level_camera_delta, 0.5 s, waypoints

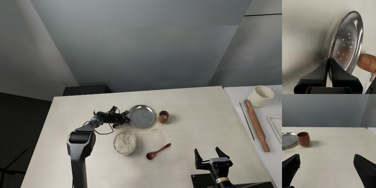R 308 744 240, -8 27 96, 100 2 8, 100. L -105 901 499, 66 69 29, 62 -73 29, 5. Camera 914, -2 78 63, 100 2 0

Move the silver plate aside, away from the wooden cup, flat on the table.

L416455482505484489495
